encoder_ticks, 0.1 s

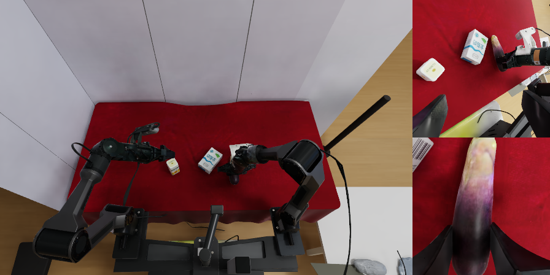R joints 42 100 -39 -14 27 51, 209 -130 43, 13 5 -99, 10 -99 -3, 37. L joints -8 57 -42 -41 61 14, 192 153 259, 27 -63 -73, -23 -78 58, 83. Camera -186 2 1013, 51 -1 -86, -2 -100 0
2527,3182,1605,1889,2350,2626,37,1960,2699,1571,1582,2738,2212,83

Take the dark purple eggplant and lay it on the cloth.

2449,3063,1621,2138,2370,2326,0,1922,2795,1559,1518,2688,2205,82
